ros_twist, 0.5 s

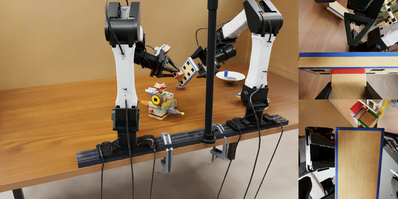R 216 -99 197, -9 96 -27, -69 -26 -68, 83. L 209 -10 190, -29 -87 -39, -66 -12 74, 31. Camera -722 420 517, 87 -30 -40, -33 -95 -1

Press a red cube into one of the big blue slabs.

right_twist: {linear: {x: 0.000, y: -0.002, z: 0.002}, angular: {x: 0.00, y: 0.00, z: 0.01}}
right_gripper: {position: 0.083}
left_twist: {linear: {x: 0.000, y: 0.000, z: 0.000}, angular: {x: 0.00, y: 0.00, z: 0.00}}
left_gripper: {position: 0.000}
